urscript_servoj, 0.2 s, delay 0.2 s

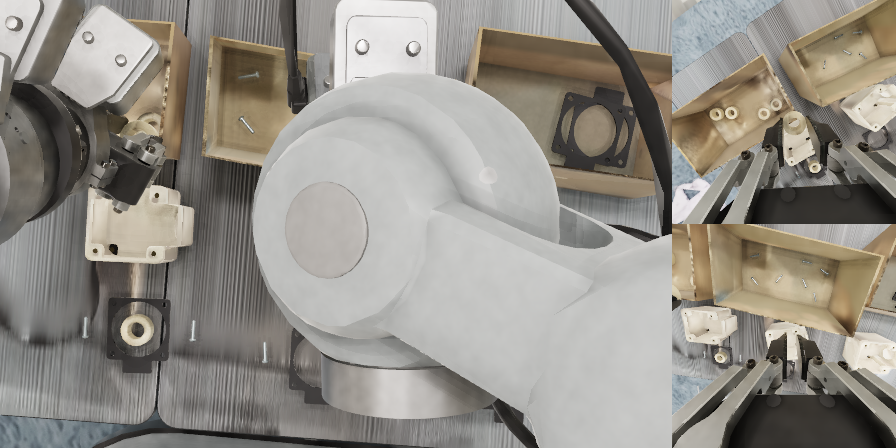R joints -25 72 -59 73 112 -24 54, 337 8 136, 4 6 -100, 15 -99 -5, 14. L joints 11 -55 82 -82 -100 20 -32, 361 149 139, 16 -7 -98, -41 -91 -1, 25. Camera 308 5 688, 2 0 -100, 11 -99 0
servoj([-0.4389, 1.2566, -1.0349, 1.2787, 1.9571, -0.4251, 0.9397]) # right
rq_move(221) # right
servoj([0.1990, -0.9524, 1.4321, -1.4361, -1.7411, 0.3539, -0.5655]) # left
rq_move(192) # left

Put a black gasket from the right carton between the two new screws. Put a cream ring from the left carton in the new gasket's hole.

servoj([-0.3961, 1.2955, -1.0471, 1.1361, 1.9151, -0.4878, 0.8233]) # right
servoj([0.2719, -0.9919, 1.4261, -1.4841, -1.7372, 0.2963, -0.6616]) # left
rq_move(217) # left
